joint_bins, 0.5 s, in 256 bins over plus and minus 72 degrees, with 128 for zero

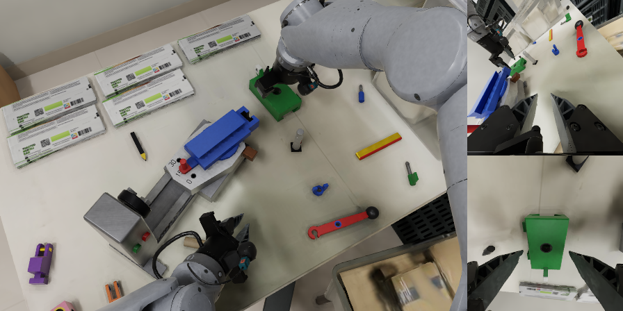R joints 6 -62 -65 -49 -46 -38 -9, 574 -334 54, 25 3 -97, -12 99 0, 81. L joints 38 -52 15 -114 -17 27 15, 321 -101 59, 47 -70 -54, -80 -8 -60, 22. Camera 117 23 809, 41 -21 -89, -47 -89 0

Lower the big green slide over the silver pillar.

123 126 128 134 128 128 126 255 128 128 128 128 128 128 128 71
